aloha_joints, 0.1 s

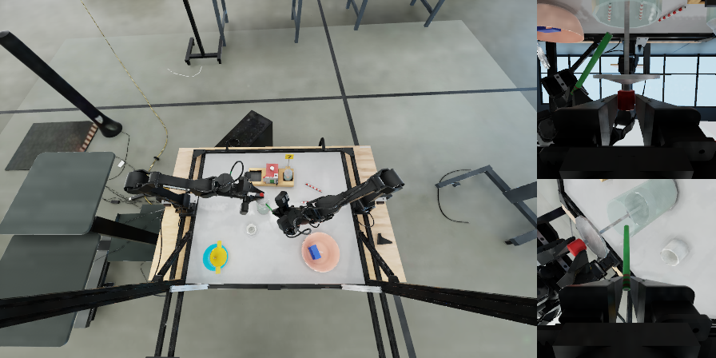R joints 21 94 72 -20 30 -35, -72 -5 207, 25 77 -59, -64 -33 -69, 7. L joints 3 75 38 16 4 1, 5 52 211, -3 -94 -33, 100 -3 -1, 18. Camera -295 0 1026, 42 2 -91, 0 -100 -3
[0.059, 1.309, 0.667, 0.285, 0.076, 0.021, 0.23, 0.362, 1.634, 1.257, -0.354, 0.522, -0.602, 0.09]

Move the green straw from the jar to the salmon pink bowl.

[0.059, 1.314, 0.657, 0.302, 0.077, 0.019, 0.00, 0.370, 1.627, 1.266, -0.372, 0.525, -0.590, 0.00]
